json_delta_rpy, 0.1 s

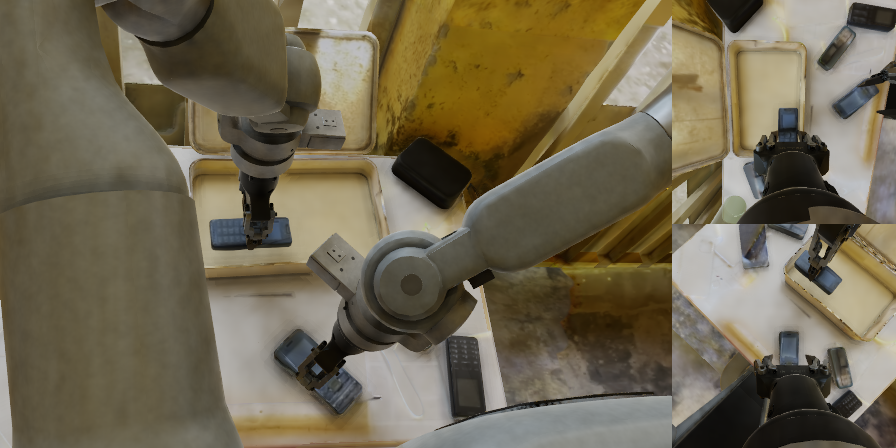R 284 27 53, 11 9 -99, 67 -74 0, 78. L 476 108 65, 0 0 -100, -100 -3 0, 47. Camera 5 206 861, 50 -23 -83, -13 -97 19

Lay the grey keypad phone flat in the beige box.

{"right": {"position": {"x": 0.3, "y": 0.0, "z": -5.3}, "grip": 0.69}, "left": {"position": {"x": 0.0, "y": 0.1, "z": -6.0}, "grip": 0.34}}
